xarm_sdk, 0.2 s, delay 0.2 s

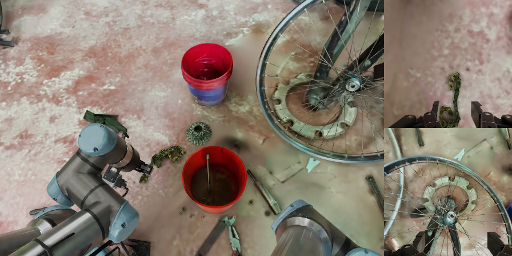R 373 -377 432, 48 -2 -88, 3 100 -1, 88. L 305 257 87, 15 -6 -99, 41 91 0, 48. Camera 5 15 882, 49 8 -87, 2 -100 -8
right.set_servo_cartesian([373.1, -376.7, 432.0, -179.7, 28.8, 178.4])
right.set_gripper_position(850)
left.set_servo_cartesian([304.7, 257.4, 87.4, 179.8, 9.2, 155.9])
left.set_gripper_position(470)

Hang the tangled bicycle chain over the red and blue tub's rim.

left.set_servo_cartesian([296.2, 263.7, 59.4, 179.9, 3.0, 156.4])
left.set_gripper_position(478)
